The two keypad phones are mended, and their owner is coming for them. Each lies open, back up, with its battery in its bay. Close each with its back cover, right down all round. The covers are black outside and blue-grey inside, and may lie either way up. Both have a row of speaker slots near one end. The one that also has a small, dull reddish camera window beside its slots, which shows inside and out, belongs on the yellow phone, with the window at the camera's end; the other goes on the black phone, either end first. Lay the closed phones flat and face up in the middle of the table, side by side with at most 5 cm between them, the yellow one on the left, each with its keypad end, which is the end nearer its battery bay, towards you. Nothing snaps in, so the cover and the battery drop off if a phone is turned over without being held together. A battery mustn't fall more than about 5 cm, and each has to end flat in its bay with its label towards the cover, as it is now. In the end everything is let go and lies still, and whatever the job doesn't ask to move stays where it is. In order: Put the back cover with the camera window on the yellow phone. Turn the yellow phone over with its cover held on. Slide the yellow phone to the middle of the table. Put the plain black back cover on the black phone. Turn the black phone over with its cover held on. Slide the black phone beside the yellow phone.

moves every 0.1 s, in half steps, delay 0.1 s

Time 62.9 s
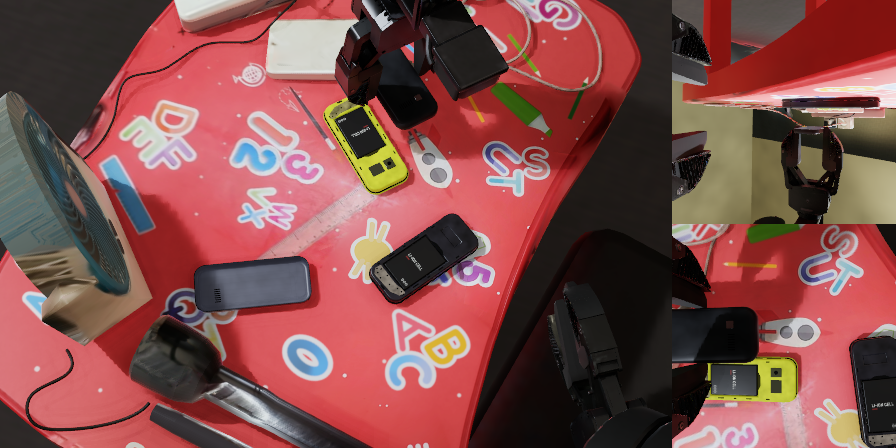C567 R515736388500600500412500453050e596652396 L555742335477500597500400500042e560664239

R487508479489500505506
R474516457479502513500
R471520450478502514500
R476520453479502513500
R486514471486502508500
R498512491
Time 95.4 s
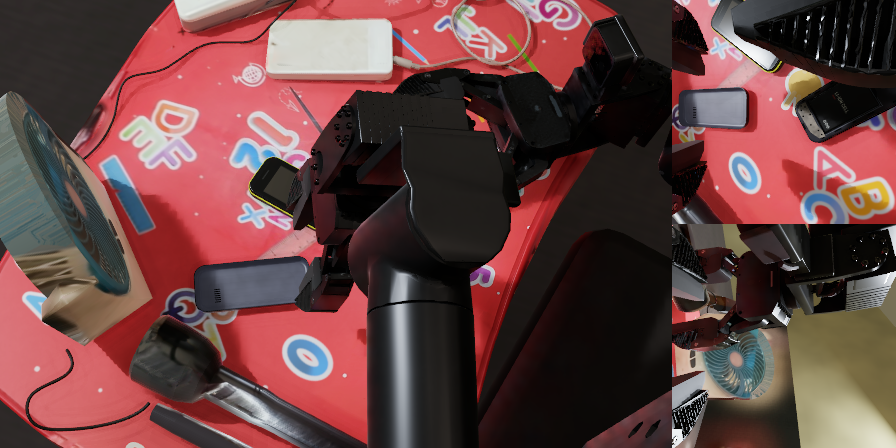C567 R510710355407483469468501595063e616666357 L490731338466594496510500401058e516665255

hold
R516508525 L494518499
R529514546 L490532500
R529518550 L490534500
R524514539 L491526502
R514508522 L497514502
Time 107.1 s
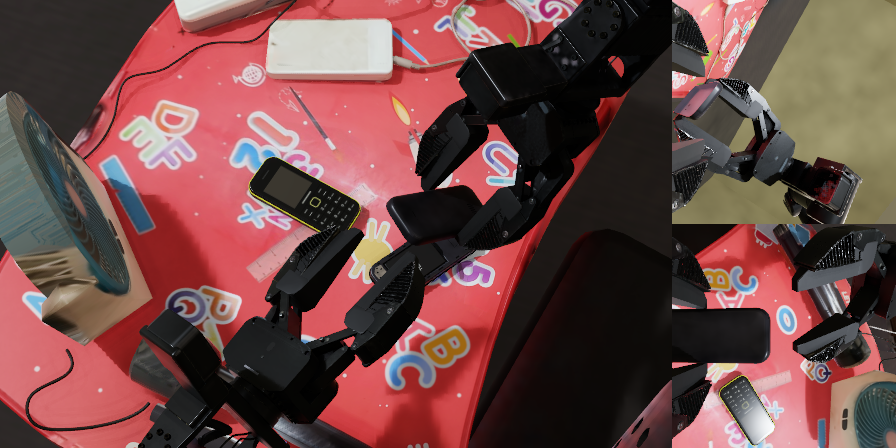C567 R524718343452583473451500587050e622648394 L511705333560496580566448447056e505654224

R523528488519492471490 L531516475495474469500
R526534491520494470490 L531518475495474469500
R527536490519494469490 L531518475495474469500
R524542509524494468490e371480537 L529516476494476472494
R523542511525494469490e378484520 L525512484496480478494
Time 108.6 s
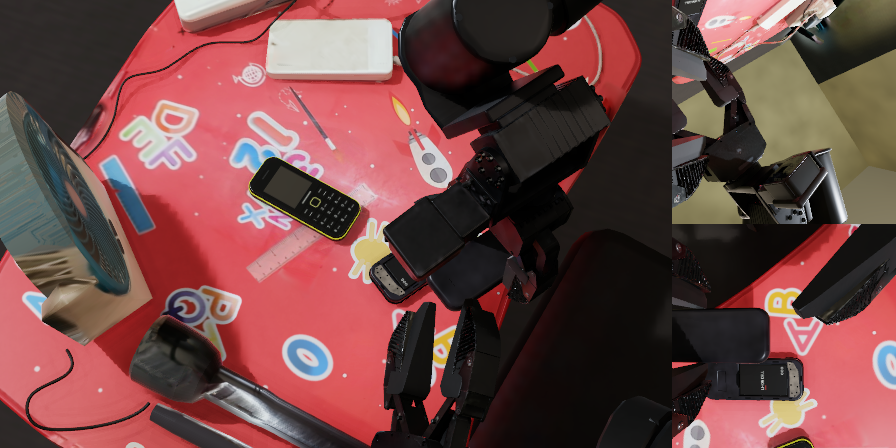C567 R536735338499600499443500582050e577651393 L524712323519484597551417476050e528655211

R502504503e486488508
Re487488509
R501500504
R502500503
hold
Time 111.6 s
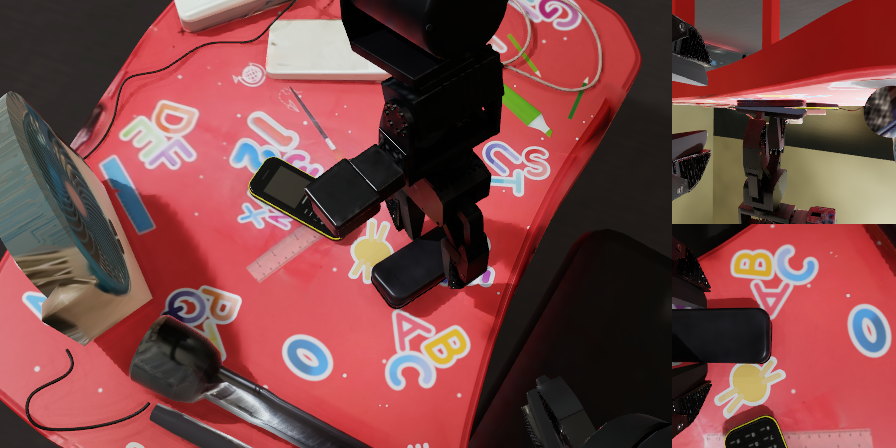C567 R524744342504598481443518580050e565639399 L546742311460500592500400500041e563661230

R495504494512500509500 L500504500
R503502483510500507500
R503502480510500507500
R500502483512500509506 Le488502494
R500502483510500510500 Le486502495
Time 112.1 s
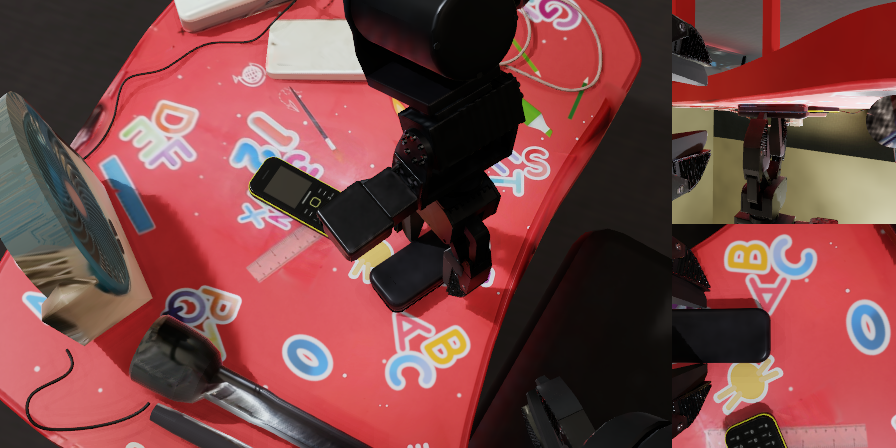C567 R523744342496600492442505582051e565642397 L546743312459500591500400500041e562661232

R497504482507500502500
R494506482505500494500
R491504487505500494500e463494480
R487504492504502495500e463488483
R486506498506500495500
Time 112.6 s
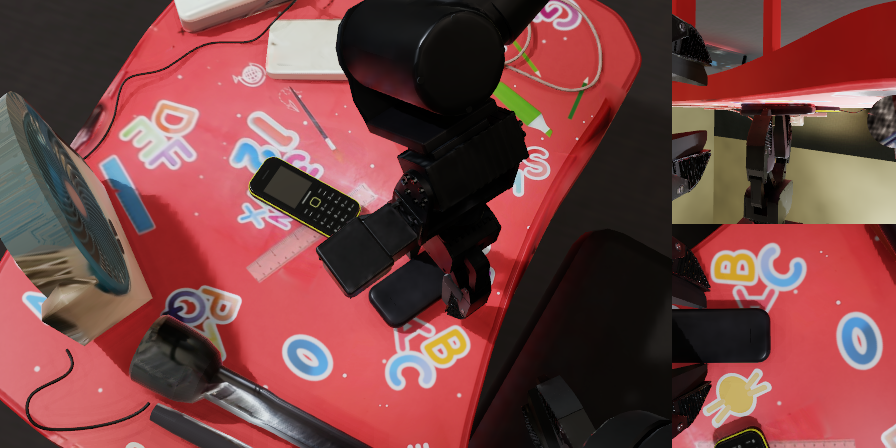C567 R522745338498600497442501582051e562644392 L547743312460500592500400500041e561662232

R488504497506500495500
R493502498
R496502501
hold
hold
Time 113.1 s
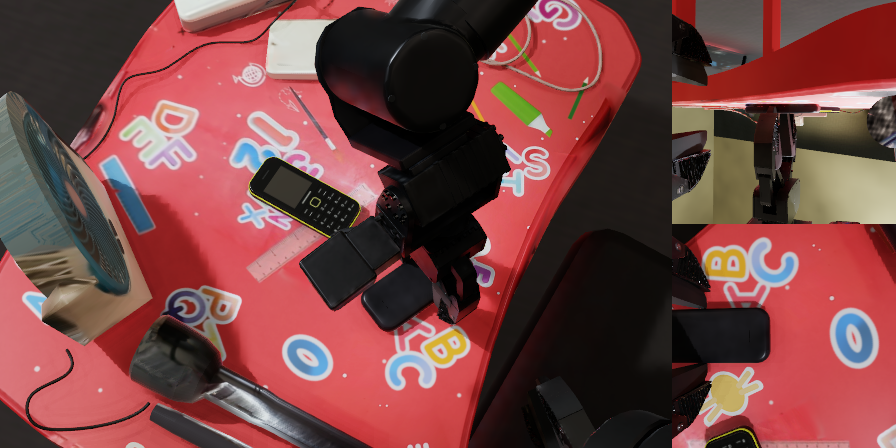C567 R521746337500600500443500582051e557643389 L547743312460500592500400500041e561662232

hold
R505498496500484500500
R512498493500468500500
R519496489500460500500
R519498489500458500500
R519498489500458500500e467466502
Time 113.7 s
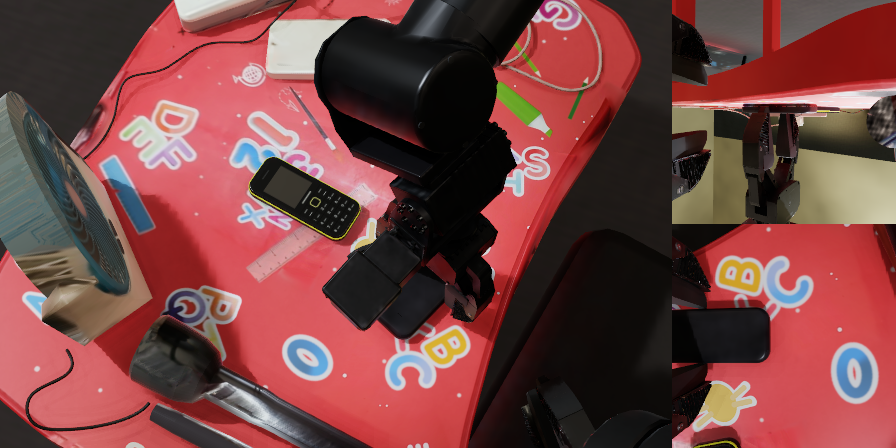C567 R523746336500600500426500568051e554641389 L547743312460500592500400500041e561662232

R520498490500460500500e466466500
R518498491500460500500
R521498492502460499500
R520498490500460500500
R520500490500460500500
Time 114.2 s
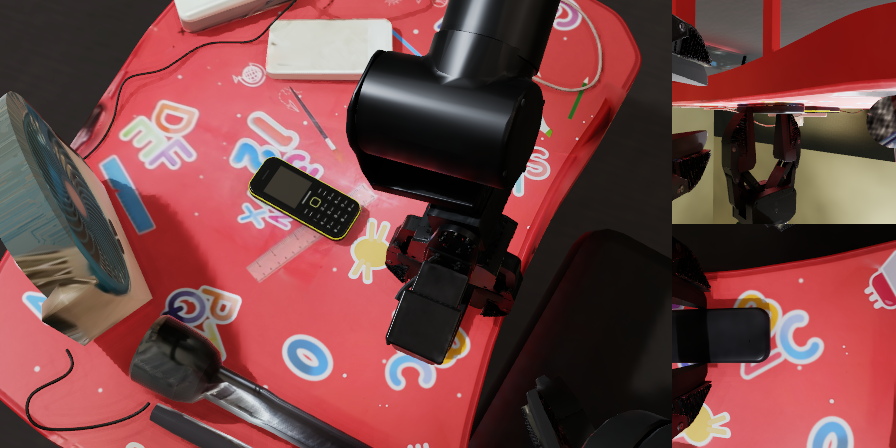C567 R527746334500600500407500538051e547633388 L547743312460500592500400500041e561662232

R521500492500460500500
R522498489500458500500
R522498493500460500500e488486494
R521500492500460500500e492492496
R527500490500462497500
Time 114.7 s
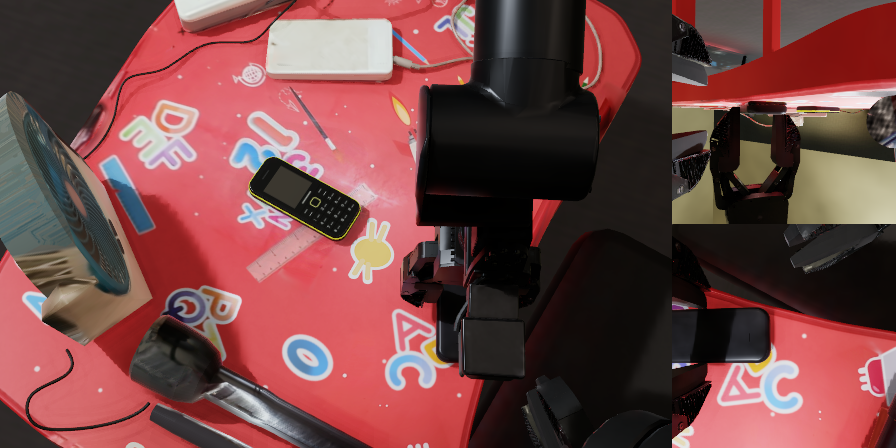C567 R531746332499600500400499503051e541627386 L547743312460500592500400500041e561662232

R527500490500460497500
R520498493500462500500
R518500497502468499500e498498501
R515500497502474499500e508508507
R522500493499478498500
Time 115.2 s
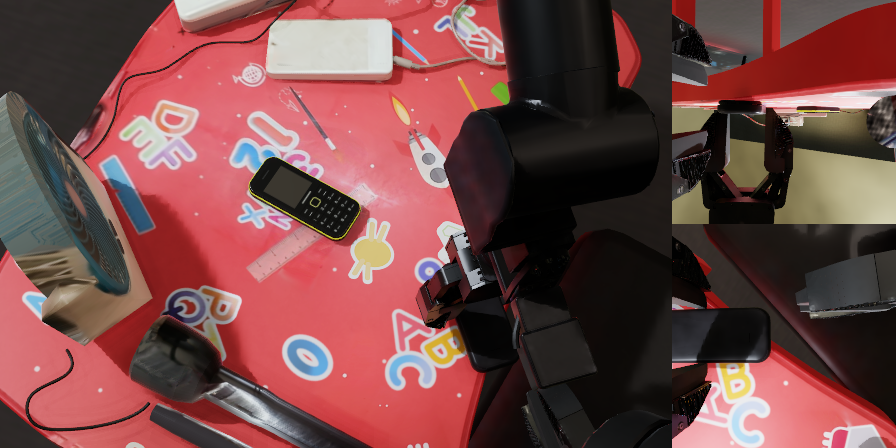C567 R535746330499600501404499471051e537623383 L547743312460500592500400500041e561662232

R521500492499474498500
R515500494499474498500
R510500497499486498500e505504506
R506500501e511512512
R509500498
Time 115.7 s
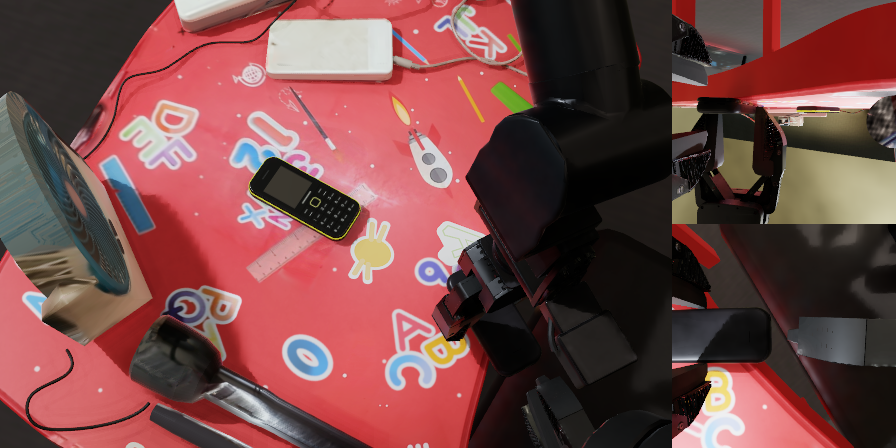C567 R538746329499600500411500455051e536622382 L547743312460500592500400500041e561662232

R504498495
R502498496
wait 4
L492500516
L487502527
L486500532
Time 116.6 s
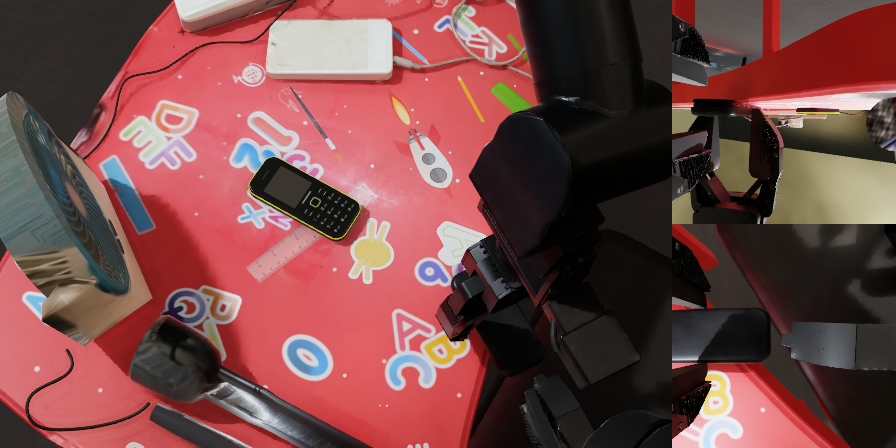C567 R538746329500600500411500455051e537623383 L546744313460500592500400500041e560662232

L491500529
L494500522
L496500518
L499500513
L499498516
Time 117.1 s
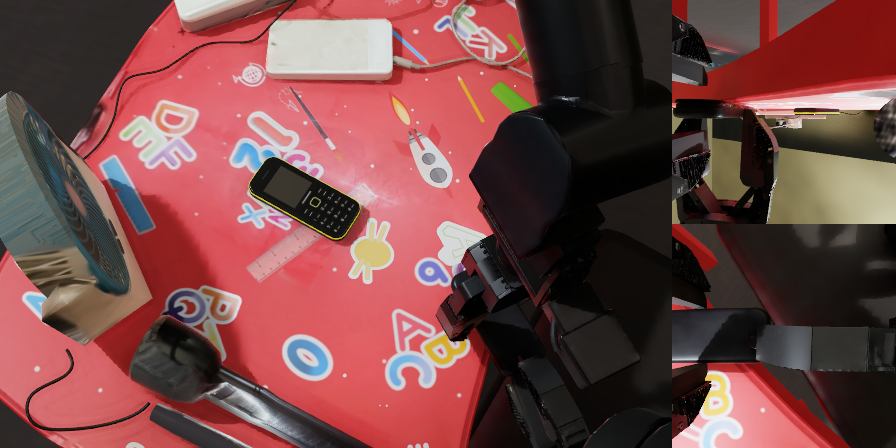C567 R538746329500600500411500455051e537623383 L543744318460500591500400500041e559663235

L497498517e487504502
L496498518e486504501
L499498516
L499498508500502500460
L500500503500500500460
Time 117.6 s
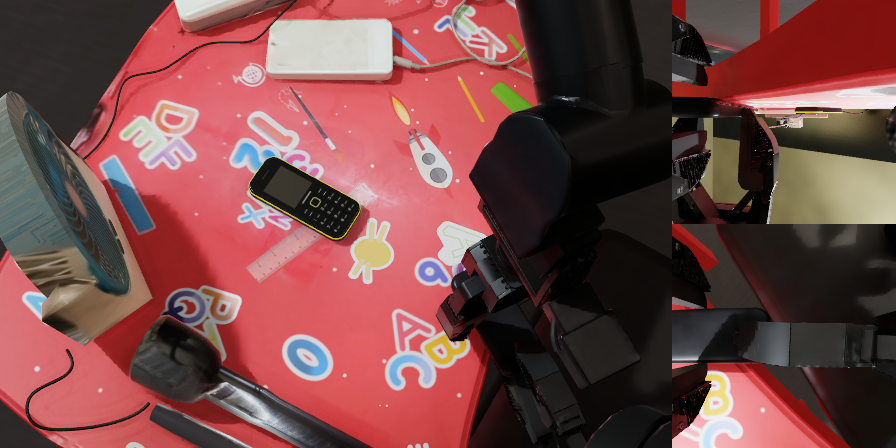C567 R538746329500600500411500455051e537623383 L542744321460500592500400500037e557664236

L501498502500500500468
L501502502499500498488
L501502502499500498487
L500502500500500500487
hold
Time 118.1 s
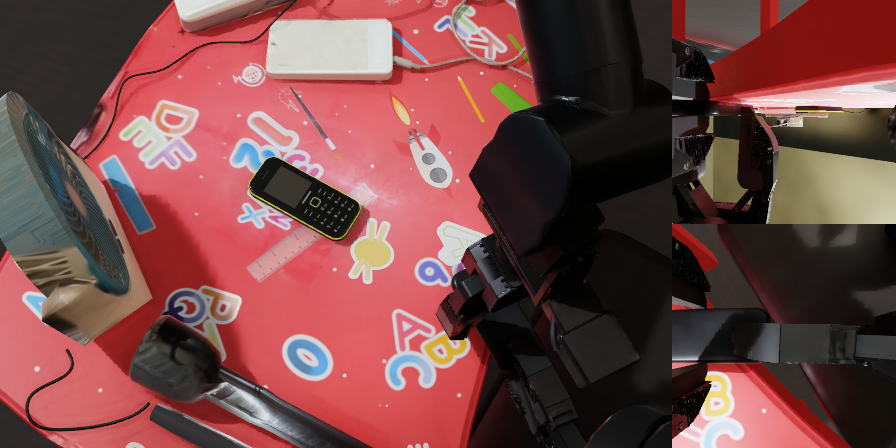C567 R539746329500600500411500455051e537623383 L542744321460500592500400500014e557664235

hold
hold
hold
R500500500500500500514
R500500500500500500513
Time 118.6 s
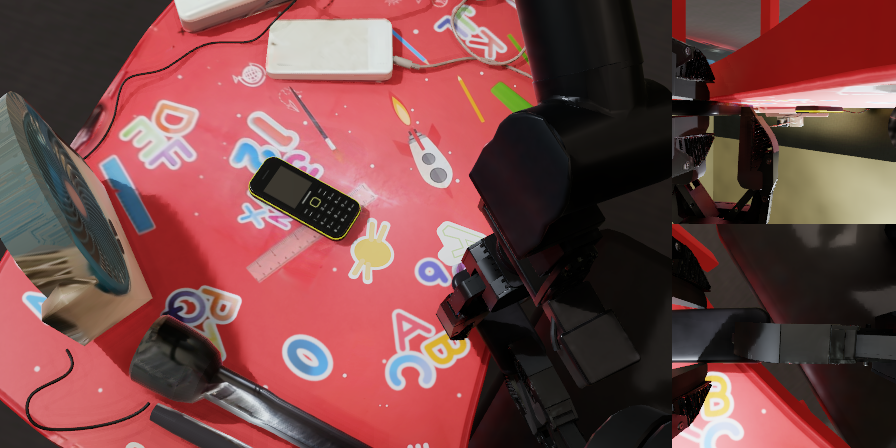C567 R539746329500600500411500455051e537623383 L542744321460500592500400500014e557664236

R498500501501500502510
hold
hold
hold
hold
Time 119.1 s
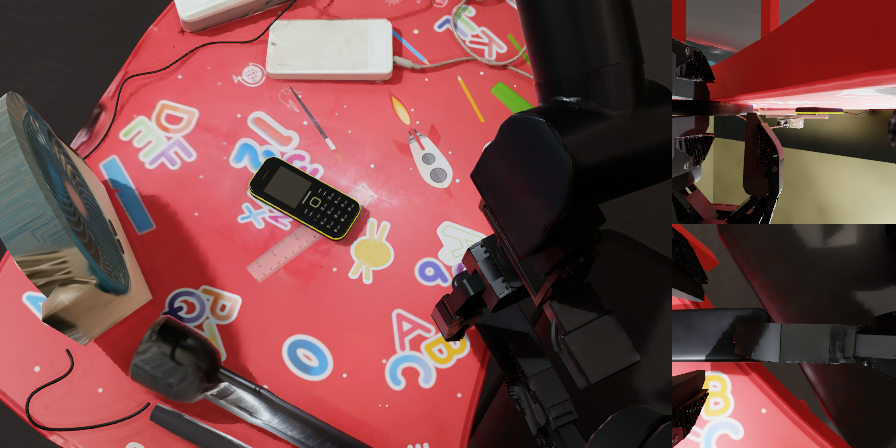C567 R539746329500600500411500455062e537622384 L542744321460500592500400500014e557663234

R500462500500500500505 L498458501
R500424500500500500505 L495416504498502501490
R480416510497506500507 L484420509494510509490
R470428520494512499505e526464563 L470446520491514514490
R467448522494512499500e533480558 L464466522492512513490
R469456522493516498500 L464474522492512513490
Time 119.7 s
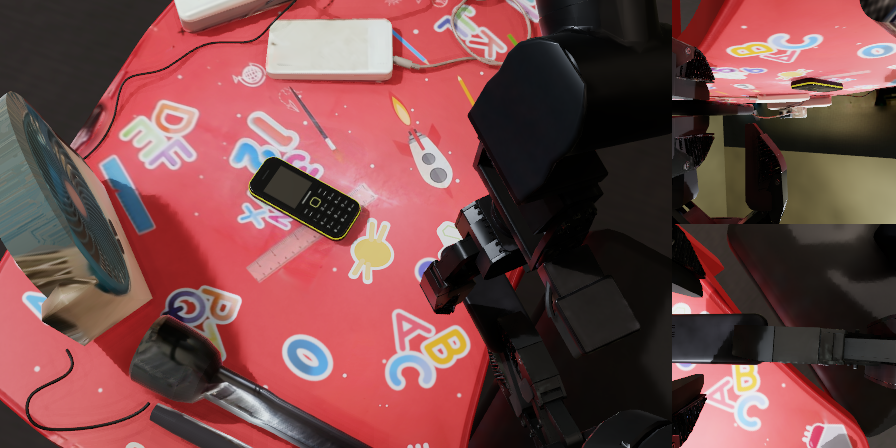C567 R535730331501600498409500460069e539614392 L537732324465504594506400507014e552658218

R456456528492520499500 L462480526487516517490
R454460532493520500500 L461480524490514517490
R454460532492518499500 L459478525492514516490
R455460533492518496500 L462482526491514514490
R450464534494520499500e533480535 L461482521491512514490e466492488
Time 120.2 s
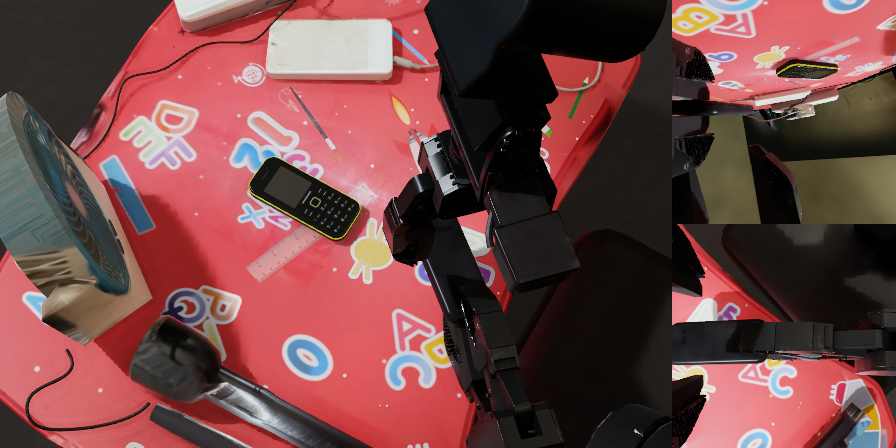C567 R527720337503599490403501474069e546607403 L527728329476510596520403515014e542657213

R470478520496512501500e523494521 L478486514494508509490e484494492
R479484513496510501500 L481488511496506508490
R482482516496510498500 L484492512495508506490
R474482519497510500500 L479490513496506508490
R477484517497508500500 L483490510498506507490
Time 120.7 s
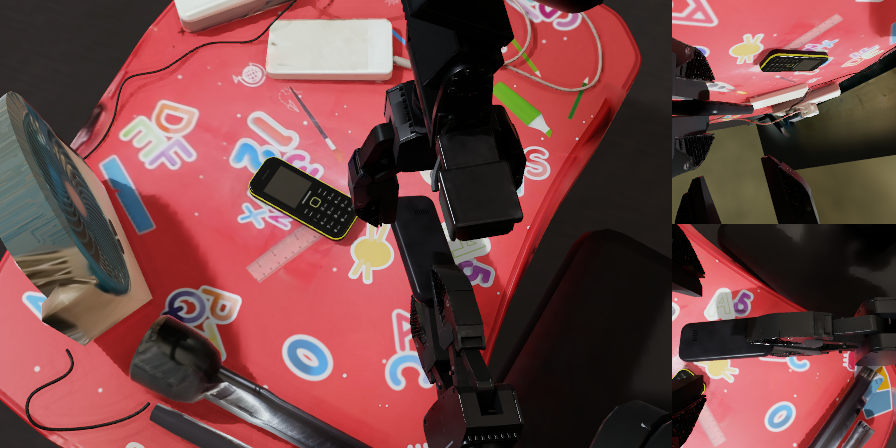C567 R520714342503599486401501484069e552604408 L521726333482515597528406520014e536656211

R485488513497506500500 L489492508498504504490
R485490513 L490492507498504504490
R488490511500506500500 L493492508498504504490
R487490509499506498500 L490492507498504504490
R485490511499506498500 L490492507498504504490
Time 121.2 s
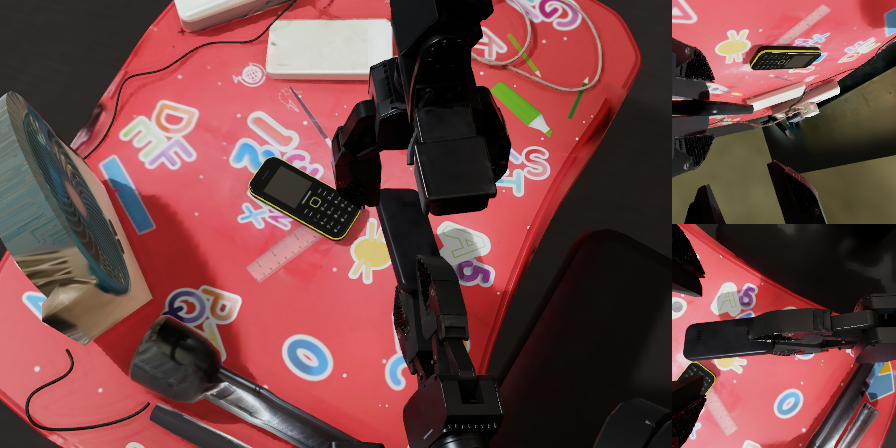C567 R517712344503599484401501488069e553602410 L518725334484517597532408521014e532655211

R488492511 L494494505
R493496508 L497494502493510548490
R498498504 L501496502487518591490
R498500504 L504498502487520604490
R498500504 L507500502486520602490e508510514
